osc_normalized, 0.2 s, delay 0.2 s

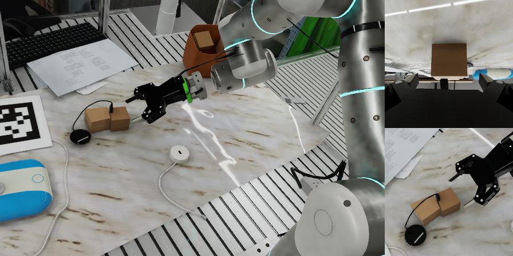R 647 35 57, 20 84 -50, -97 23 0, 85. Camera -33 464 831, 49 -52 -70, -54 -81 23

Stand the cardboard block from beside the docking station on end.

[0.009, 0.023, -0.021, 0.000, 0.000, 0.000, -0.82]
